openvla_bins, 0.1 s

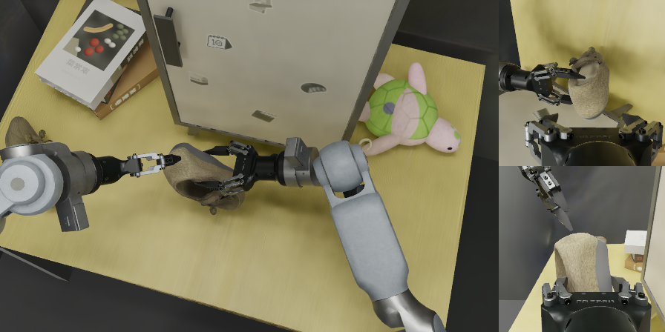R -98 4 1136, -92 0 38, 18 -89 42, 69. L -170 -7 1062, 56 -11 82, -81 12 57, 102. Camera 1283, 0 -35 -94

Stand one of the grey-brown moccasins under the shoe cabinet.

128 128 128 128 128 128 71 128 129 128 125 126 125 255
